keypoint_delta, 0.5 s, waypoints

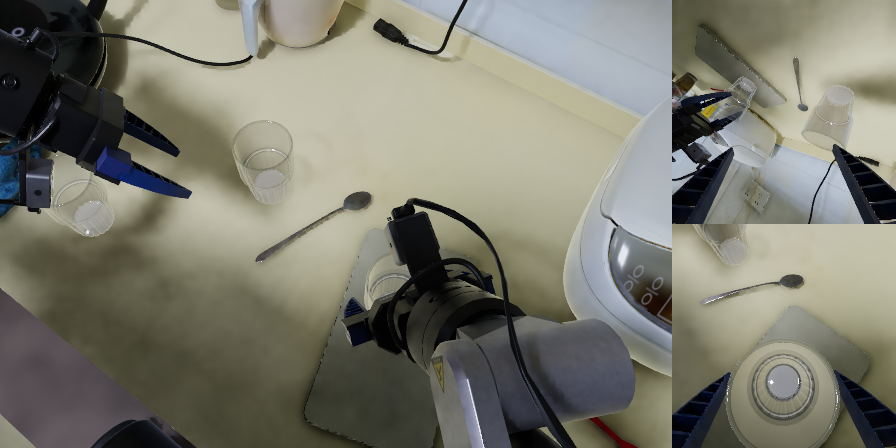R 74 621 220, -20 82 54, 94 0 34, 101. L -184 532 341, 73 68 -8, -34 46 82, 101. Camera 717, 0 89 45, 100 0 0

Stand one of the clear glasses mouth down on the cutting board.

R497471498557494529444498481 L505507493485523448541447553
